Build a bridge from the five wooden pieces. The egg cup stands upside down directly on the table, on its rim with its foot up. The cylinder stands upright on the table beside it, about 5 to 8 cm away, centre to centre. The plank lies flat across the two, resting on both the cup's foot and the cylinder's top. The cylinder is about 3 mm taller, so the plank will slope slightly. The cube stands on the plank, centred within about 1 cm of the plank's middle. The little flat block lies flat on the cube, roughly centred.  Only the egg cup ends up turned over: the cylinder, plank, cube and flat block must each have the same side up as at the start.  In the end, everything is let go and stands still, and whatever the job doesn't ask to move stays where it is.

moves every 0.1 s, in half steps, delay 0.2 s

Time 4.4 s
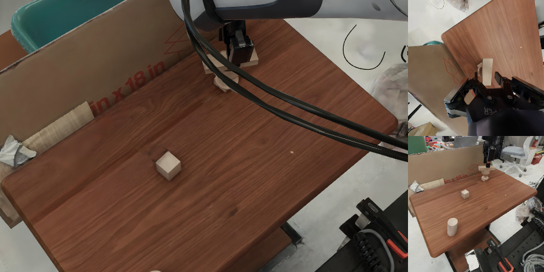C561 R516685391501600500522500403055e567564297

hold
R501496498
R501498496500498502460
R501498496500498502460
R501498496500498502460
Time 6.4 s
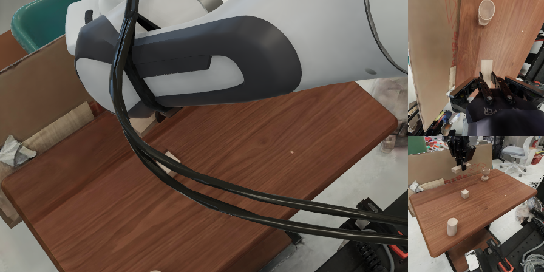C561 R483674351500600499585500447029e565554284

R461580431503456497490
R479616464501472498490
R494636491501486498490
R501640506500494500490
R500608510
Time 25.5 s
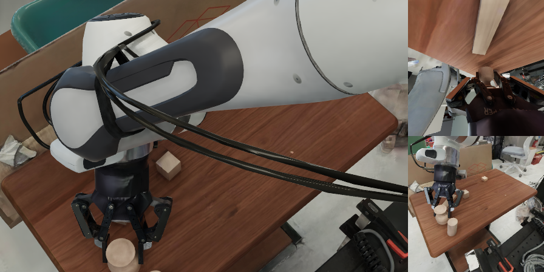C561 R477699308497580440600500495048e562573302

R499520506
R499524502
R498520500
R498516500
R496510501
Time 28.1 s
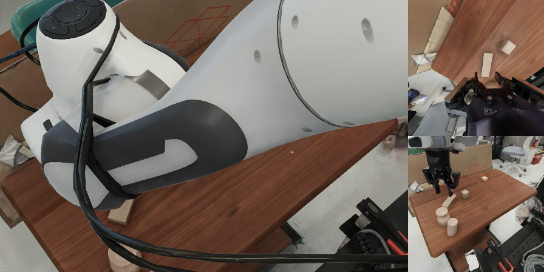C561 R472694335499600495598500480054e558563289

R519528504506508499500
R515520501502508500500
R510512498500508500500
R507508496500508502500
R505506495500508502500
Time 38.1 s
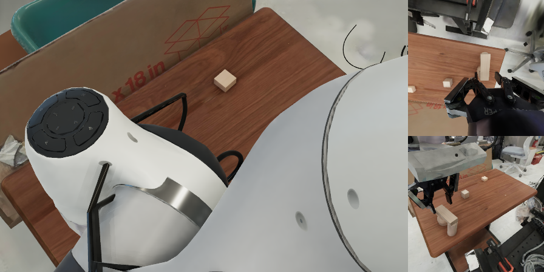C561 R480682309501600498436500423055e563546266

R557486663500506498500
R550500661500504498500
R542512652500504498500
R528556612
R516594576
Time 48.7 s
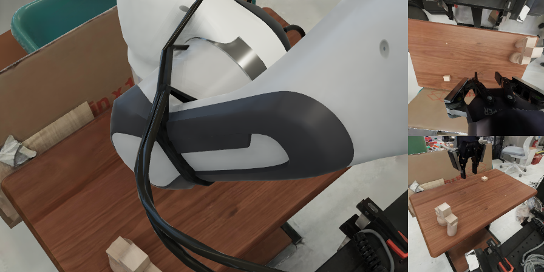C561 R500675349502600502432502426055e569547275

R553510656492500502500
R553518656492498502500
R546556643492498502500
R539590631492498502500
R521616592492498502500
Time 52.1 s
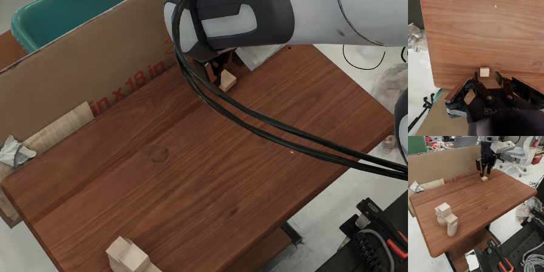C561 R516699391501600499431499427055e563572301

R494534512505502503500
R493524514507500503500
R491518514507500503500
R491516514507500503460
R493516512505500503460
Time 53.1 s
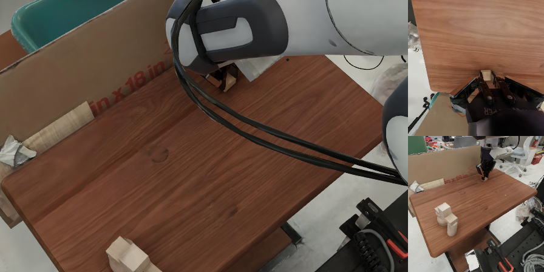C561 R515704392500600500431500428028e562573302

R498396492500500500472
R488350460
R484320424
R476330372492500494490
R474350336492500492490
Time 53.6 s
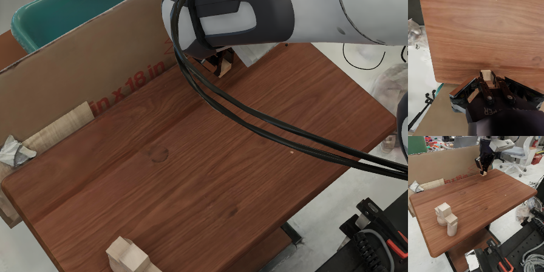C561 R510686391496600502431499427028e564565296

R474400311493498489490
R476442300495498489490
R479472297495498489490
R479486304496500491490
R477488312498500492490
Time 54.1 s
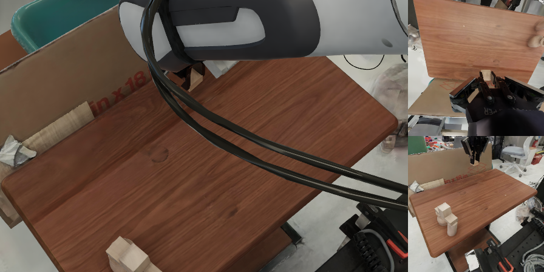C561 R499672363498600498433497426028e567552282

R474486319501500494490
R473484322
R473484324503498495490
R475484331
R477484341503498495490
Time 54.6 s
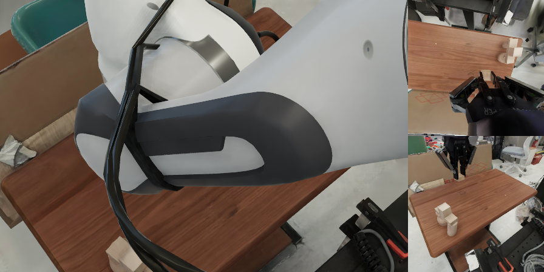C561 R487672328500600495434496425028e569545270

R488488380
R498492414
R510506456505502497490
R519518485505502497490
R522514499505502497490
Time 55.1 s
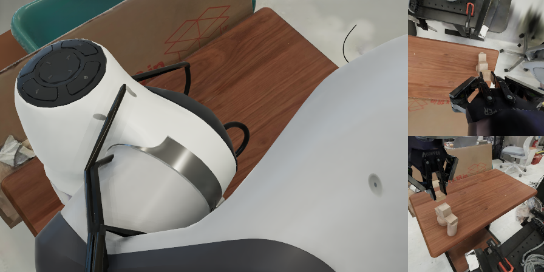C561 R480673304501600494435496424028e569542263

R521508501505502497490
R517504504505502495490
R515500505505502495490
R515500505505502495490
R515500505505500495490
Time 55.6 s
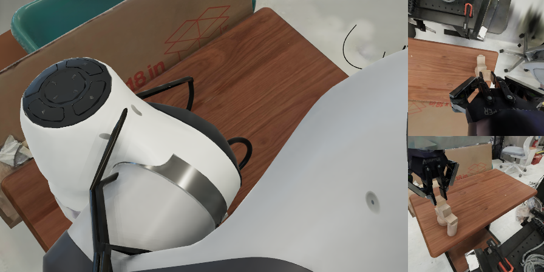C561 R481674304501600494435496424028e569542263

R513500503
R511498502
R508496500
R506496499
R503494497
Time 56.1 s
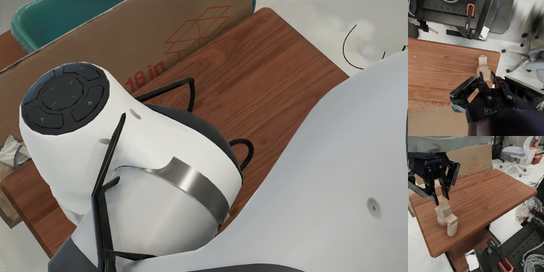C561 R482675305502600496435499424028e569542263

R503494497
R503494497
R503494497
R503496497
R503498497
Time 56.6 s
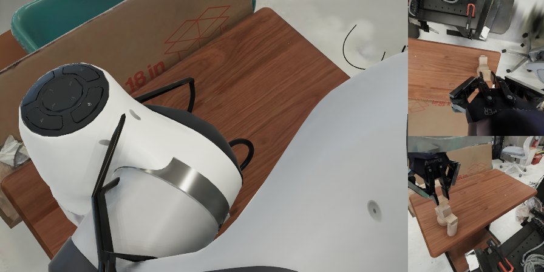C561 R483675305503600496435499424028e569542263

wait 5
R500502500
R500506500
R500514500
R501524498499502502490
R500524500
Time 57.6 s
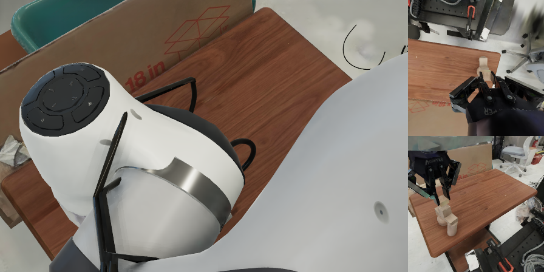C561 R483675304503600496435499424028e570542262

R496524501
R491520504
R487516505
R485514506
R483514506
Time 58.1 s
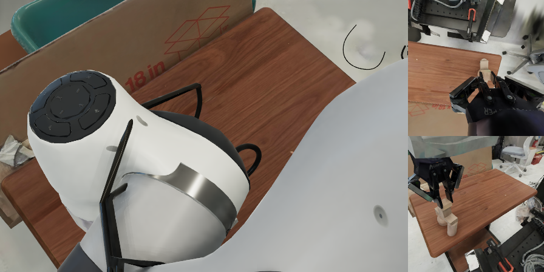C561 R485676303504600495435499424028e570542262

R487514505
R490510502
R494506501
R494500501
R496500501500500500527
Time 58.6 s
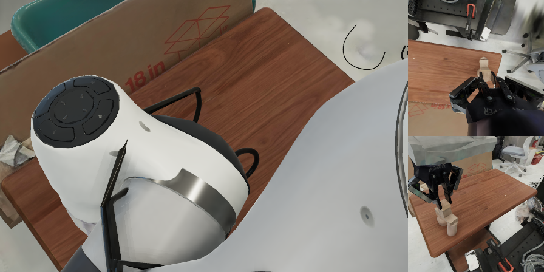C561 R484678304502600496434499425028e569543263

R496500501500498500527
R496492501500498500527
R496486501500498500520
R498456500500498500511
R500426498
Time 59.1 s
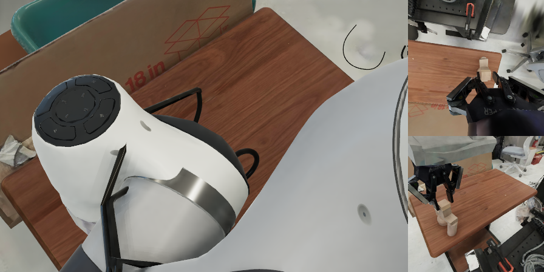C561 R483678304501600496434498425053e570542263

R505400497
R513382493
R516400490
R518426488
R520458487
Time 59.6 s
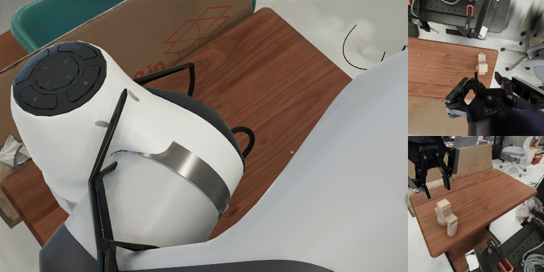C561 R481663305500600497434498425054e573540261

R518478488
R516488488
R516488488
R516488488
R516488488
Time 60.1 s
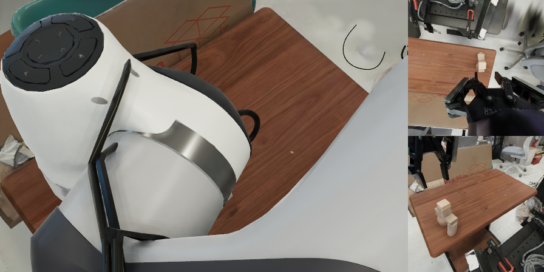C561 R481661305500600497434498425054e576539259

R512488491
R509488494
R506492499
R504496501
hold
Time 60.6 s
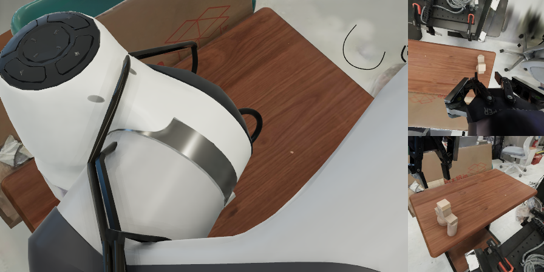C561 R483659304502600496434498425054e577538259

R502504501
R502504500
R502504500
R500504500
hold
hold
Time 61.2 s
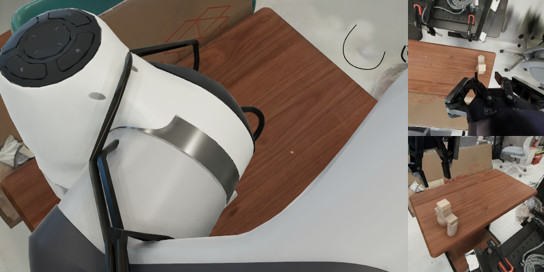C561 R483659304502600496434498424054e578538258

hold
hold
hold
hold
hold
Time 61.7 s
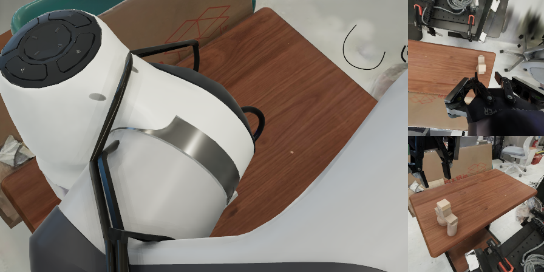C561 R484659304502600496435498424054e578538258

hold
hold
hold
hold
hold
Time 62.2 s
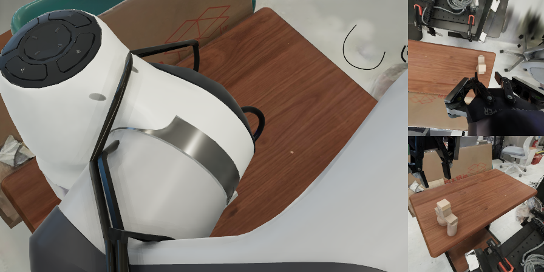C561 R484659304502600496435498424054e578538258

hold
hold
hold
hold
hold
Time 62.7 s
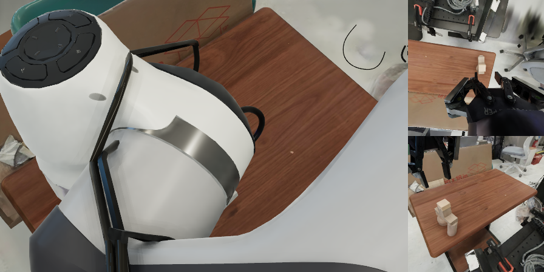C561 R484659304502600496435498424054e578538258

done
